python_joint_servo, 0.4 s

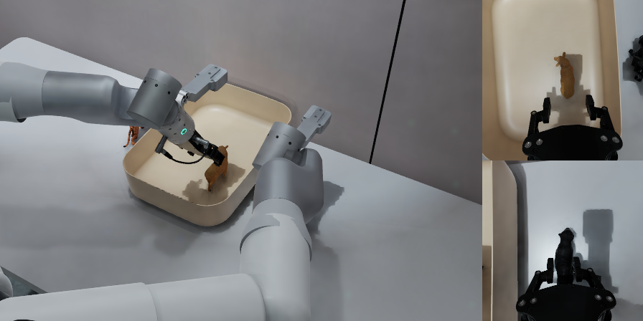R joints 68 36 -76 -63 108 42 -31, 634 -227 43, 51 12 -85, 4 -99 -12, 29. L joints -79 -3 86 -60 -134 21 74, 568 -65 112, 50 1 -86, 2 -100 0, 53. Camera -129 -573 931, 61 37 -70, 52 -86 0
right.servo_j([1.182, 0.632, -1.335, -1.100, 1.881, 0.736, -0.549])
right.gripper.move(0.029)
left.servo_j([-1.375, -0.046, 1.508, -1.048, -2.340, 0.372, 1.287])
left.gripper.move(0.053)

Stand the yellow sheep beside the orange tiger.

right.servo_j([1.195, 0.654, -1.327, -1.133, 1.906, 0.756, -0.575])
right.gripper.move(0.050)
left.servo_j([-1.339, -0.108, 1.550, -0.888, -2.288, 0.403, 1.171])
